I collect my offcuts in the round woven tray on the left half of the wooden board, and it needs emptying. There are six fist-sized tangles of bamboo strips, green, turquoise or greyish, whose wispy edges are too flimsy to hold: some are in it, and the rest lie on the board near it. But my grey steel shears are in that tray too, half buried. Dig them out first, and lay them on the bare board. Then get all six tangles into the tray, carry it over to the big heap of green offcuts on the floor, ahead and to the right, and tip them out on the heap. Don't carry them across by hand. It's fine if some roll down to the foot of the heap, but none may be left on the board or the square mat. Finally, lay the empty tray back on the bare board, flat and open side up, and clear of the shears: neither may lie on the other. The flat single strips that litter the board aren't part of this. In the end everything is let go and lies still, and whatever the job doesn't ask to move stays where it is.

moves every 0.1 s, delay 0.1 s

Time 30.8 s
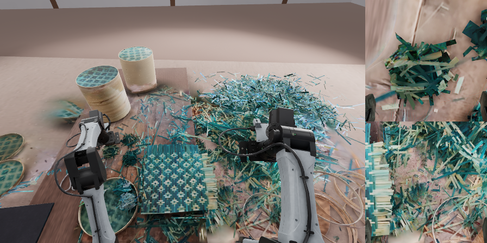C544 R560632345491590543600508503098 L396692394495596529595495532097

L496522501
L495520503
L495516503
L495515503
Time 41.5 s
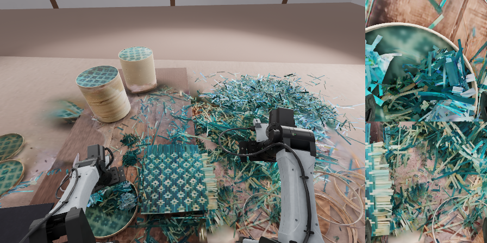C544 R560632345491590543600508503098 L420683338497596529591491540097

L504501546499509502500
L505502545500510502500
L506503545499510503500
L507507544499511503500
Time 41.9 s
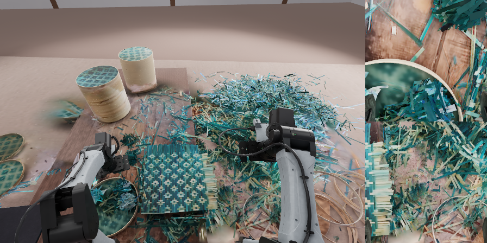C544 R560632345491590543600508503098 L421683353498596529594492533097

L508510544499512502500
L506512539498511502500
L505511528498509502500
L506511523498508502500
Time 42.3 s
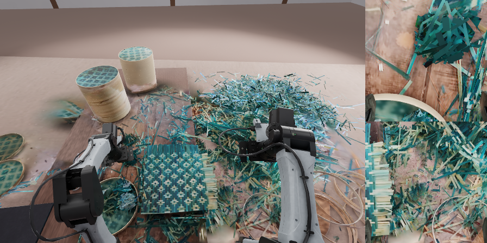C544 R560632345491590543600508503098 L423685367500595530597493525097

L507512519498508501500
L507513519498508501500
L507514516497507501500
L507513513497506501500
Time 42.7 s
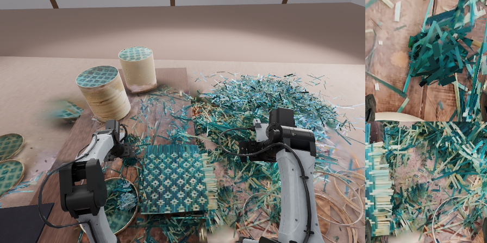C544 R560632345491590543600508503098 L423686373500595530598494520097

L506511512498506501500
L506511509498505501500
L506511508497505501500
L506512509497505501500
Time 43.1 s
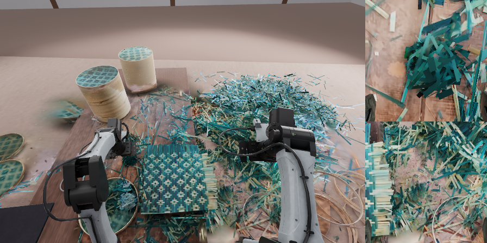C544 R560632345491590543600508503098 L423688376500595530598494517097

L506512509498505501500
L506511505497504501500
L506509503497504501500
L506508503498504501500
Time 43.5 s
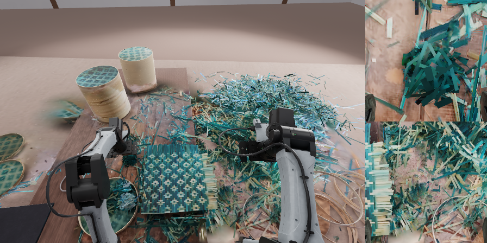C544 R560632345491590543600508503098 L424689378501596530599494516097

L505508501498503500500
L505509500497503500500
L505509500497503500500
L504508500498503500500
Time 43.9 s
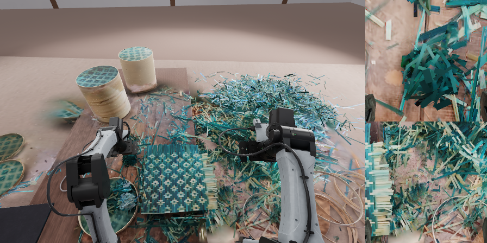C544 R560632345491590543600508503098 L424689379501596529599495515097

L503505500
hold
hold
hold
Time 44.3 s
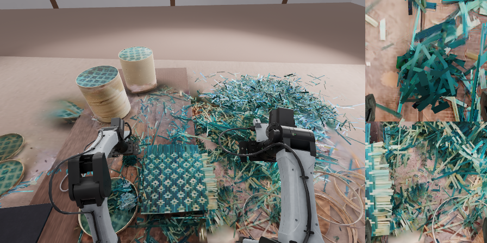C544 R560632345491590543600508503098 L425690379501596528599495513097

L502512503
L503521506
L503527507
L502522505
L501518504
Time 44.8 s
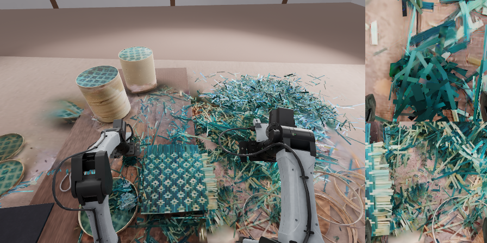C544 R560632345491590543600508503098 L425696380502596527599495512097

L500514505
L501514504
L501516503
L501515502
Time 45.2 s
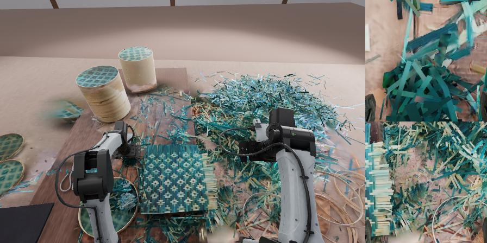C544 R560632345491590543600508503098 L426699382502596528599495511097

L501514502
L501513501
L501513501
L500510500500498500495
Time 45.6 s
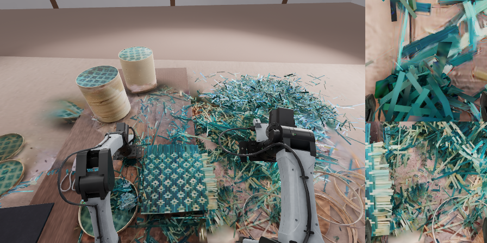C544 R560632345491590543600508503098 L426702383502596528599495511097

L500508500500498500495
L500505499500498500490
L500505498500498500490
L500505498500498500490
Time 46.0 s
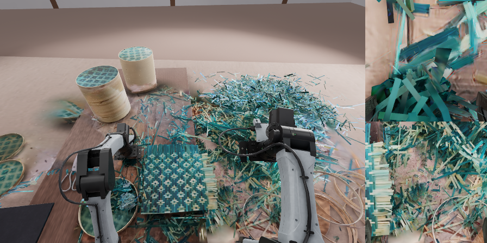C544 R560632345491590543600508503098 L426704383502596528599495511088

L500505498500498500490
L500504498499498500490
L500502499500498500490
L500501500500499500490
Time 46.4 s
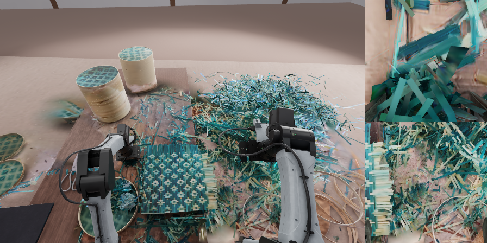C544 R560632345491590543600508503098 L427705383502596528599495512073

L499500500500499500490
L499500500500500500490
L499500500500500500490
L499500500500500500490
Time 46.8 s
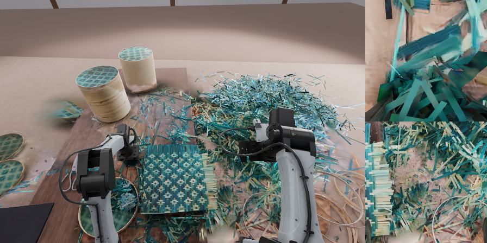C544 R560632345491590543600508503098 L427705383502596528599495513060

L499500500500500500490
L499500500500500500490
L499500500500500500490
L499500500500500500490
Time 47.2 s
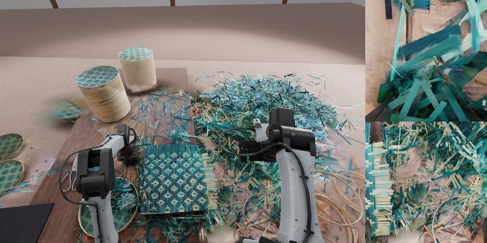C544 R560632345491590543600508503098 L427705383502596528599495513055

L499500500500500500495
L499500500500500500495
L500500500500500500495
L499500500500500500505
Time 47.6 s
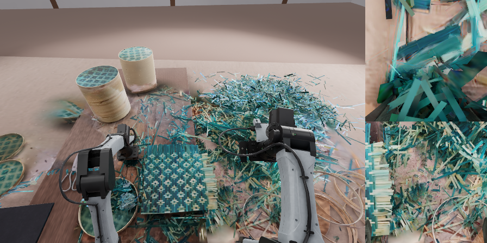C544 R560632345491590543600508503098 L427705383502596528599495513054

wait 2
L500477500
L500454500
L497436492500501501500
L493424483502501502500
L490438465501502504500
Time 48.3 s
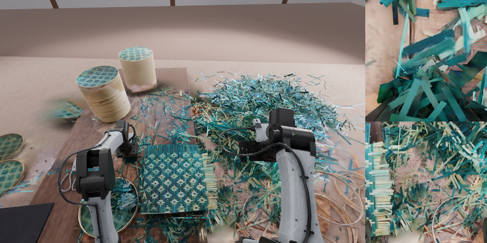C544 R560632345491590543600508503098 L427697383502596527599495513055

L485456456501502505500
L481476450500502506500
L484488464499501505500
L485489468500502506500
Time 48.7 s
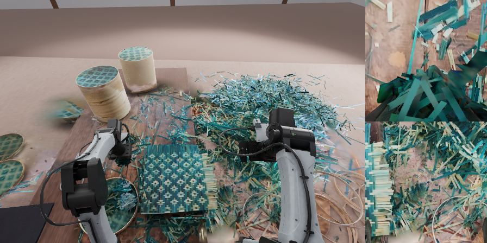C544 R560632345491590543600508503098 L423686370500596526599497511055

L484487470503503506500
L481486460503503507500
L483482473504502506500
L483482476505502507500
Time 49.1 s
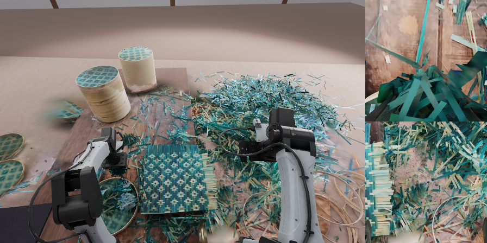C544 R560632345491590543600508503098 L419687358497597523600501510055

L484486473505503507500
L481490461503503507500
L484487473504502507500
L484486476504503507500
